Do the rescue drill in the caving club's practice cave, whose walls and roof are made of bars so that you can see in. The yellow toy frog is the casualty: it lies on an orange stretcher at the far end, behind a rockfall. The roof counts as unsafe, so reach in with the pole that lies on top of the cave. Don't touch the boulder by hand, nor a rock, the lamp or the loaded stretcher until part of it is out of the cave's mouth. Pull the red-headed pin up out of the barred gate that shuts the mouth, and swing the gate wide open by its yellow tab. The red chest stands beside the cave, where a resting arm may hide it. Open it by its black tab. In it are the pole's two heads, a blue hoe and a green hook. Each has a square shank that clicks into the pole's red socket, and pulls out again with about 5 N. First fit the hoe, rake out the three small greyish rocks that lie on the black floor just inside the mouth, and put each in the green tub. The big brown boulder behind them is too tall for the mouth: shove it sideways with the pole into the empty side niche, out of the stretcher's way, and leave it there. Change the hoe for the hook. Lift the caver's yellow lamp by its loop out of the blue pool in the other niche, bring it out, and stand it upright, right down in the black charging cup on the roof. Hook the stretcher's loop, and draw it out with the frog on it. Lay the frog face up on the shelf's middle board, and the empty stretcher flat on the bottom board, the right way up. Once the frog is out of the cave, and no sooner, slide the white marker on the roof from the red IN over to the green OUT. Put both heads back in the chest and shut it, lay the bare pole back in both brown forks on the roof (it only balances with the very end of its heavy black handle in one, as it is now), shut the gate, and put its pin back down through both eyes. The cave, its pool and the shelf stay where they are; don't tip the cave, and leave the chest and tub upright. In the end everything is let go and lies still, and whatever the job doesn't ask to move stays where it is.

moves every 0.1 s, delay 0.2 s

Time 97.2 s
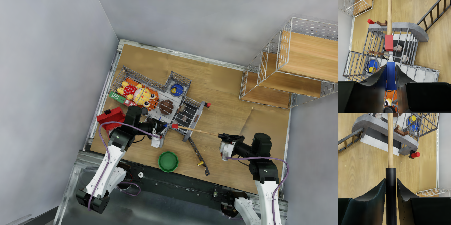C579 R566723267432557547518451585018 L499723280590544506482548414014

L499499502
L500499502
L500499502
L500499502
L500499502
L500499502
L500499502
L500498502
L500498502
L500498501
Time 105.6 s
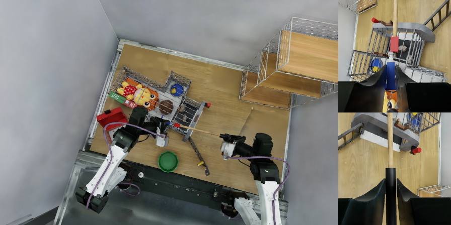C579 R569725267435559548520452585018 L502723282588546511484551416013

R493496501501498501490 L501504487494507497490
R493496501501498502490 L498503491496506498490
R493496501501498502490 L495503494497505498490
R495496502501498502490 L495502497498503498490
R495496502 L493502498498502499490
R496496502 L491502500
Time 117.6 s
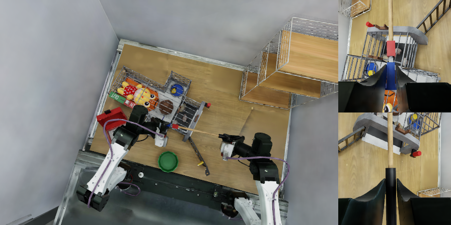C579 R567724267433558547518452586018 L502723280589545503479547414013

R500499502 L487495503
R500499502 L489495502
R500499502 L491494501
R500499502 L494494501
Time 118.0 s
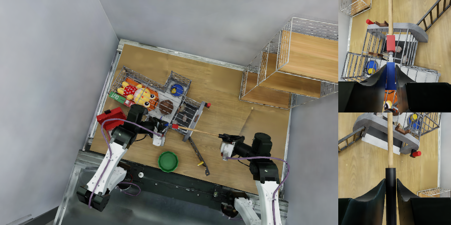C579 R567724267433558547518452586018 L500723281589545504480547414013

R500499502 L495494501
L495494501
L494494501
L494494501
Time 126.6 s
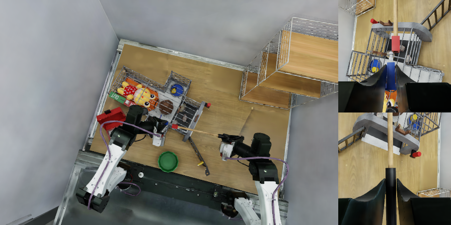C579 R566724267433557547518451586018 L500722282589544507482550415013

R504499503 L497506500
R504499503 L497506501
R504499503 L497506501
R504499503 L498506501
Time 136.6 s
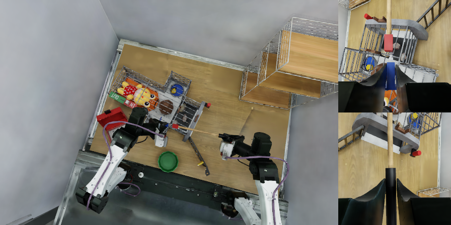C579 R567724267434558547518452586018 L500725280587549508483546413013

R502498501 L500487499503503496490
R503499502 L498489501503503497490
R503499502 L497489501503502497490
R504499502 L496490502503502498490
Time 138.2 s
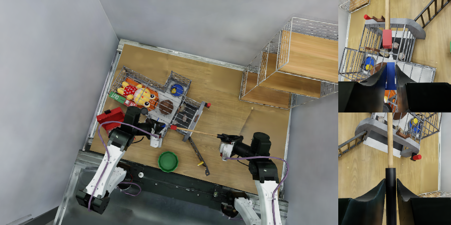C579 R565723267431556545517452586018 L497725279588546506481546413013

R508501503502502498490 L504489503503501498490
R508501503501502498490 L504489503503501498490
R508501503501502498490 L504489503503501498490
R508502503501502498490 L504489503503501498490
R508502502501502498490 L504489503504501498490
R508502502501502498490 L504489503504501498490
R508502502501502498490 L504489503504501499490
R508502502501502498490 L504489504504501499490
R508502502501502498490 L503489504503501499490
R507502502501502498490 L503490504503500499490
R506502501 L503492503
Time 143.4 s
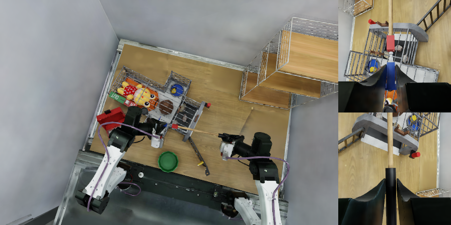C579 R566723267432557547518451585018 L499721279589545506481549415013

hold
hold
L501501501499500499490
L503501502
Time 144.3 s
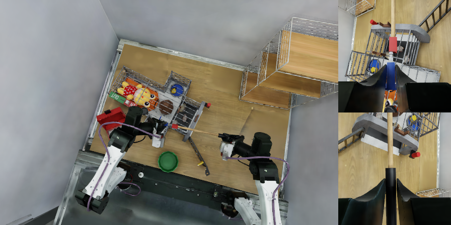C579 R566724267433557547518451585018 L500721280589544508483549414013

R486493497502494506490 L520495484497511492490
R479490495503491508490 L523492479497513491490
R473487494503488510490 L526489475498515490490
R468484493504486512490 L529486472499517489490
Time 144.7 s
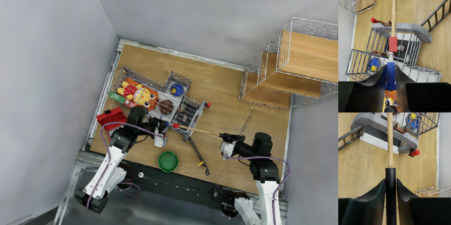C579 R567724267434557548519451585018 L501721281588546510484549414013

R463481493504484513490 L533483469499520487490
R460480491504482515490 L535481466499522485490
R457478490505481516490 L537479463499524484490
R456477490505480517490 L538478462499525483490
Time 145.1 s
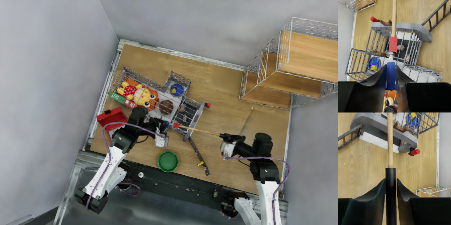C579 R568724267434558548519451585018 L501721281588547511485549414013

R454476489505479517490 L540477460499526482490
R454476489505479517490 L539477460498526482490
R453476489505479517490 L538477460498527482490
R460480491504483514490 L533481465498523485490
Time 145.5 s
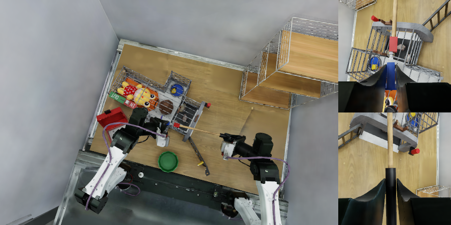C579 R568724267434558549519451585018 L502721281587548513486549414013

R468485494503486511490 L529486471498520487490
R475488496502489509490 L523490476498516490490
R481492497502492506490 L519494480498514492490
R485494498501494505490 L516496483498511493490
R485494498501494505490 L516496483498512493490
R488496498501495503490 L513498485498510495490
R492497499500497502490 L511500487498508496490
R494498499 L510501488498507496490
R496500500500499501490 L508503490498506497490
R498501500499500500490 L506504491498505498490
R496500499500499501490 L508503490498507497490
R493498499500497502490 L510501488498508496490
R493498499500497502490 L510501488498508496490
R493498499 L510501488498508496490
R493498499 L510501488498508496490
R493498499 L510501488498508496490
R494498499 L510501488498507496490
R494498499 L510501489498507496490
R493498500500497502490 L509500489498507496490
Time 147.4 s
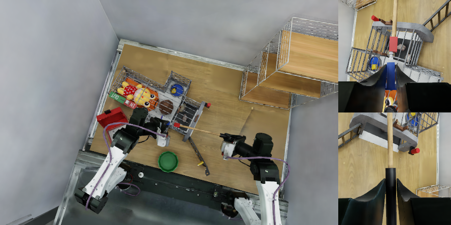C579 R568724267435558549520451585018 L502722281587548513486549414013

R493497500501497502490 L509499489498507496490
R493497500501497502490 L509499489498507496490
R493497500501497502490 L506502487497509496490
R493497500501497502490 L502506486495510496490
R493497500501497502490 L499505489496509496490
R493497500501497502490 L496504492496507496490
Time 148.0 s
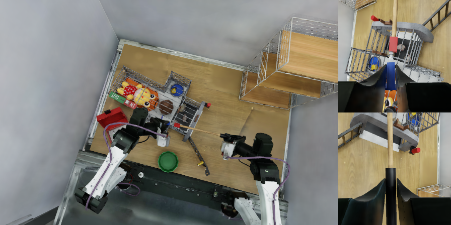C579 R569724267435558549520451585018 L502722281587548513485549414013

R493497500501497502490 L495503494497505497490
R494497501501498502490 L496503494497504498490
R495497500 L494503495497503499490
R496498500 L492503496497502499490
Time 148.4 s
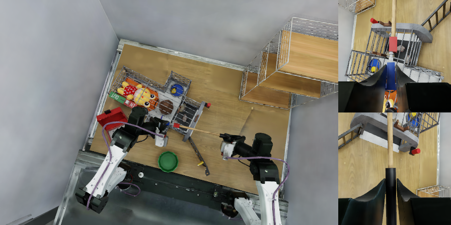C579 R568724267435558548519451585018 L501722281588546509484549415013

R496498500 L490503497497502499490
R497498500 L490503497497502500490
R498498500 L490504497497501500490
L491504498
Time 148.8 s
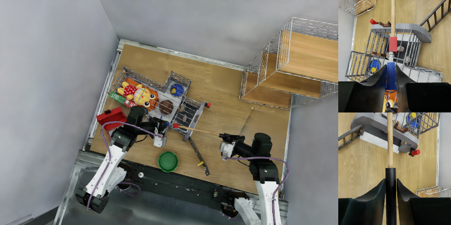C579 R567724267434558548518451585018 L501722281589544507482550415013

L492504499
R502501501 L493504500
R503501501 L494504500
R503502501 L494504500
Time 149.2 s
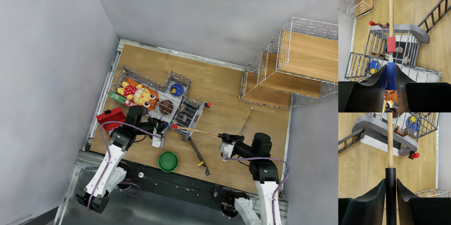C579 R566723267432556547518450585018 L500722280590543505481549415013

R503502501 L494504501
R503502501 L493504501
R503502501 L493504501
R503501501 L493504501
R503501500 L493504501
R503501500 L493504501
R503502501 L493504501498499502490
R503502501 L493504501498499502490
R503501501 L494504501
R503501501 L495503501
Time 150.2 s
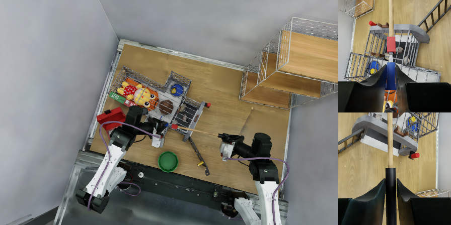C579 R566723267432556547518450585018 L500722280590543505481549415013

R503502501 L495503501498498501490
R503502500 L495503501498498501490
R503501501 L495503501498498501490
R503501501 L495503501498498501490
R503501501 L495503501498498502490
R503501500 L495503501498498501490
R503501501 L495503501498498501490
R503501501 L495503501498498501490
R503501501 L495503501498498501490
R503502500 L495503501498498501490
R503501501 L496503501
R503502501 L497503500
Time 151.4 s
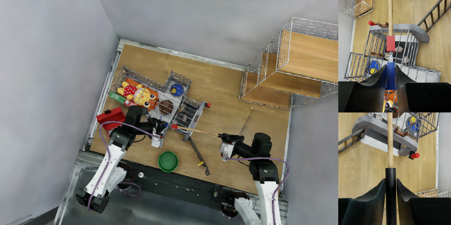C579 R566723267432556547518450585018 L499722280590543505481549415013

R503501500 L498502499
R503501500 L499502499
R502501500 L499502499
R502502500 L499502500
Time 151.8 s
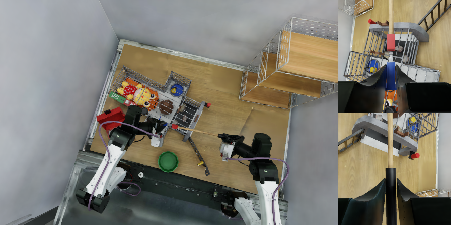C579 R566723267432556547518450585018 L499722280590544506482549415013

R503502501 L499502500
R503501501 L499502500
R503502501 L499502500
R503501501
R503501501 L499502500
R503502501
R502502500
R502501500
R503502501
R503502501
R503502501
R503501501
R503501501
R503501501
R503502500
R503502500
R502501500
R502501500
R502501500
R502501500
R502501500
R502501500
R503501500
R502501500
R502501500
R502501500
R503501501
R502502500
R502501500
R502501500
R503502501
R502501500
R502501500
R502501500
R503501501
R502501501
R502501500
R502501500
R502501500
R502501500 L497497499502499501490
R501501500 L495495499503499502490
R502501500 L496495499503499502490
R502501500 L499494499503500501490
R502501500 L500492500504500500490
R502501500 L501491500504500500490
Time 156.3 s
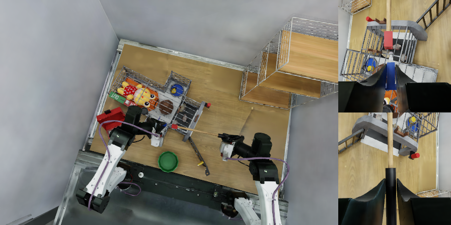C579 R566723267432556547518450585018 L498724280589546506482546413013

R502501500 L501491500504500500490
R502502500 L501491500504500499490
R502501500 L501490500504500499490
R502501500 L501490500504500499490
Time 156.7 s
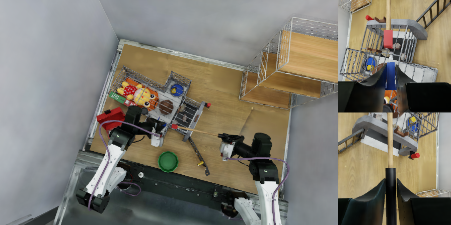C579 R566723267432556547518450585018 L498724280588546506482546413013

R502501500 L501490500504501499490
R502501500 L501490500504500499490
R502501500 L501490500504500499490
R502501500 L501490499504501499490
L501490500504501499490
L501490500504501499490
L501490499504501499490
L501490499504501499490
L501490499504501499490
L502490499504501499490
L502490499504501499490
L501490499504501499490
L501491500504501499490
L501491500504501499490
L501491500504501499490
L501491500504501499490
L501491500504501499490
L501492500504500499490
L501493500503500499490
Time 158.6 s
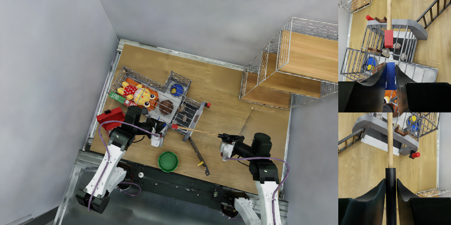C579 R566723267432557547518451585018 L498724280588546507482547413013

L501494501
L502496502
L502498502
L502498502
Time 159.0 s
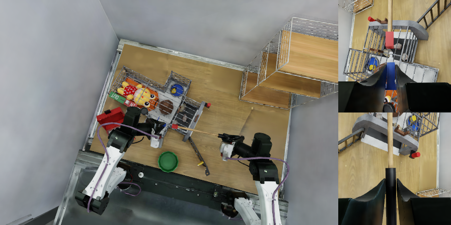C579 R566723267432557547518451585018 L497722280589545507482549414013

L502498502
L502498502
L502498502
L502498502
L502498502
L501498503
L501498503
L500498502
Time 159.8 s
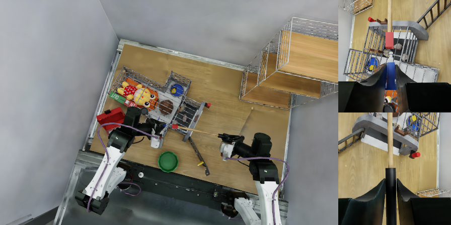C579 R566723267432557547518451585018 L498722279589545507482549415013

L500499502
hold
hold
hold
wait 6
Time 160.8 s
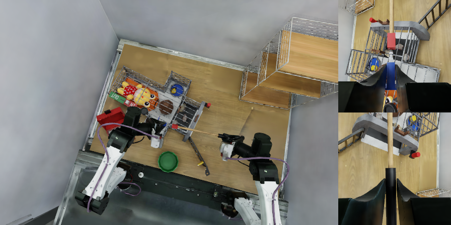C579 R566723267432557547518451585018 L498721280589545508482550415013

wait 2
L501501500
L502501501
L504503502499500500490
L504506502
L506506502
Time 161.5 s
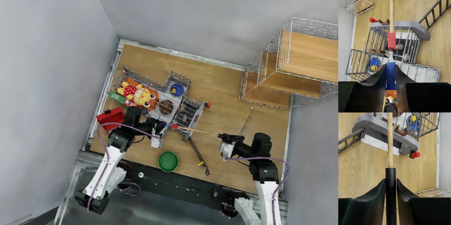C579 R566723267432557547518451585018 L498722280589545508482550415013

L507506500498499501490
L509506498
L510506496498500500490
R493497499501497502490 L514501490497504497490
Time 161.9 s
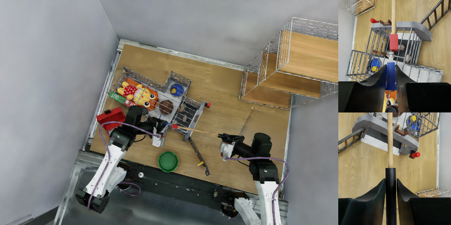C579 R566723267432557547518451585018 L499722281589545508482550415013

R485493498502494505490 L519496482496509493490
R479490496502491507490 L521493478497512492490
R473487495503488509490 L524489473498514491490
R469484494504486511490 L528486470498516489490
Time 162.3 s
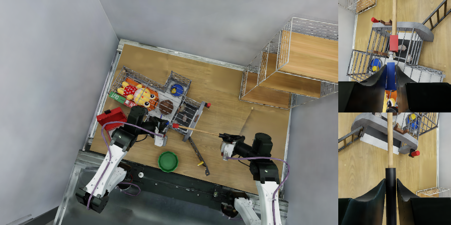C579 R567724267433557548519451585018 L501722282588546510483550415013

R464481493504484513490 L531484466498518488490
R461479492505483514490 L534481464498520486490
R458477491505481515490 L536480461498522485490
R456477490506480516490 L537479459498524484490
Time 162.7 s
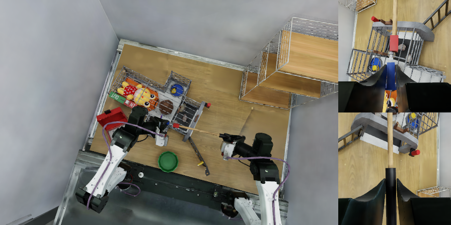C579 R568724267433557548519451585018 L501722282588547511484550415013

R454476489506479516490 L538477458498525483490
R454476489506479516490 L537478457498525483490
R454476489506479516490 L537478457498526483490
R461480491505483514490 L532482463498522486490
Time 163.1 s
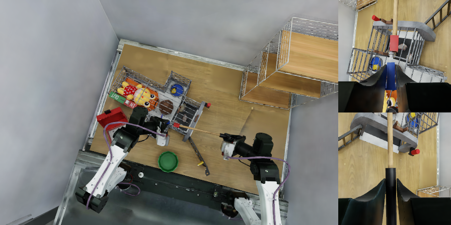C579 R568724267434557548520451585018 L502722283587547513485550415013

R468485494504486511490 L527486468498519488490
R476489496503490508490 L522490473498515490490
R482492497502492506490 L518493477498513492490
R486495498502494504490 L515496480498511494490
R486495498502494504490 L515496480498511494490
R489497499501496503490 L512498482498509495490
R492498499501497501490 L510500484498508496490
R495499499500498501490 L509501486498507497490
R497501500500499500490 L507502487498506497490
R499501500500500499490 L505503489498505498490
R497500500500499500490 L507502487498506497490
R494499499500498501490 L509501485498507497490
R494499499 L509501485498507497490
R494499499 L509501485498507497490
R494499499 L509501486498507497490
R494499499 L509501486498507497490
R494499499 L509501486498507497490
R494499499 L509501486498507497490
R494499499 L509500486498507497490
R494499499 L509501486498507496490
R494499499 L506500486498506496490
R494499500 L504501487497506496490
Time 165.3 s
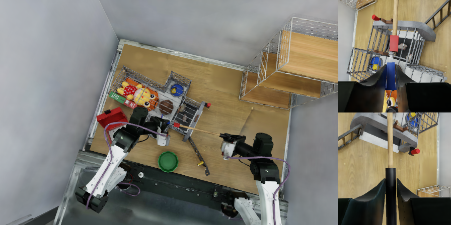C579 R568724267434558548520451585018 L502722283587548513485550415013

R494499500 L501500488498506496490
R495499500 L498500489498506496490
R495499500 L497500489498506496490
R495498500 L495500490498506496490
R496498500 L494500491498505496490
R497498500 L493501491498504497490
R497498501 L495501491498504497490
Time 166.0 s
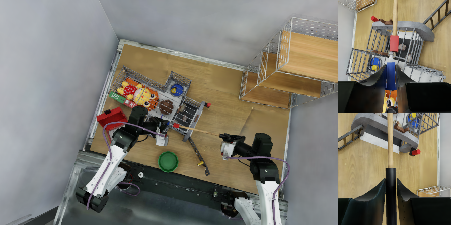C579 R568724267434558548519452585018 L501722282588547511484550415013

R498498501 L495502492498503498490
R498498501 L496503492497502499490
R499498501 L496504492497502499490
R499498501 L497504493
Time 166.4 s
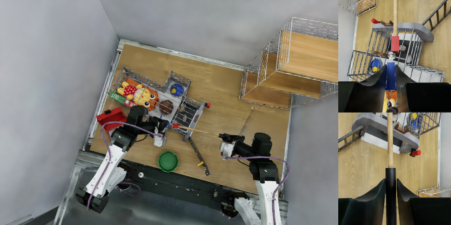C579 R567724267434558547519452586018 L501722282589545509483551416013

R499498501 L496504493
R499498501 L497504493
R499498501 L497504493497501500490
R499498501 L497504493
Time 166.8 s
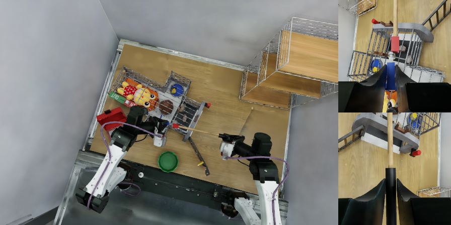C579 R567724267434558547519452586018 L501722282589544509483551416013

R499498501 L497504493
R499498501 L496504494
R499498500 L496504494
R499497500 L497504493
R499497500 L497504493
R499497501 L497504494
R499497501 L497504494
R500497501 L498505494
R500497501 L498505494
R500497501 L498505494
R500497501 L498504494
R500497500 L498504494
R499497500 L498504494
R499498500 L498505495
R500498501 L498505495
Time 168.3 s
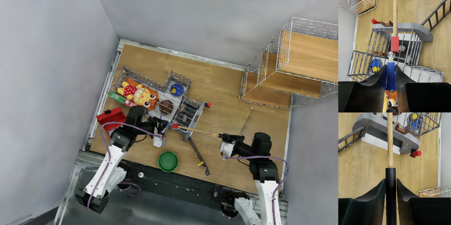C579 R567724267433558547519452586018 L500721281589544509483551416013

R500498501 L498505495
R500498501 L499504496
R500498501 L499504496
R500498501 L499504497
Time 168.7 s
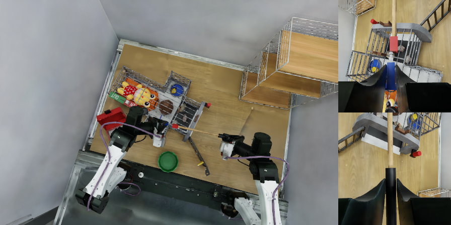C579 R567724267433558547519452586018 L500722281589544508483550415013

R500498501 L499504497
R500498501 L499504497
R500498501 L499504497
R500498501 L499504497
R500498501 L499503497
L499501500
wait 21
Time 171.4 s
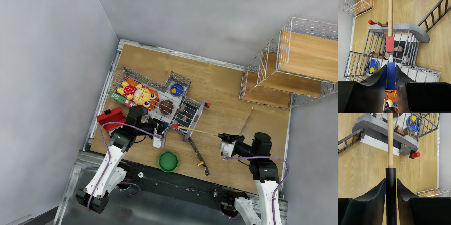C579 R566723267432557547518451585018 L500722280589544507482549415013

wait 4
L500500501
L500500502499500500490
L500501503
L500501503
L500500504498501500490
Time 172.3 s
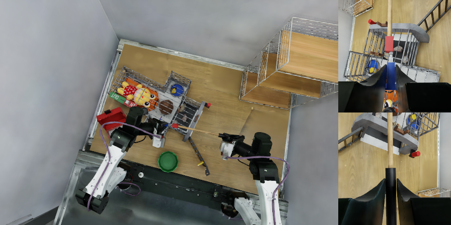C579 R567724267433557547519451585018 L500723280589545506482549414013

L501498504
L501496504
L502493503
L502491503502501498490
